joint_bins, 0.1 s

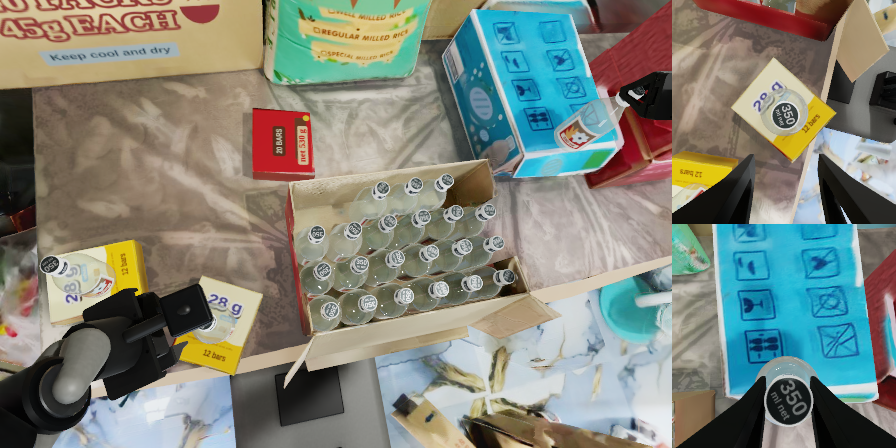R joints -49 57 -28 -59 53 46 -22, 561 -532 343, 61 -3 -79, -4 -100 0, 27. L joints -53 96 -73 -132 27 20 -39, 302 227 276, 11 -41 -91, -97 -26 0, 40. Camera 275 113 822, 24 -21 -95, -17 -97 17

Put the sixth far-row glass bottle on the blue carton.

126 118 137 143 111 127 119 0 128 128 128 128 128 128 128 116
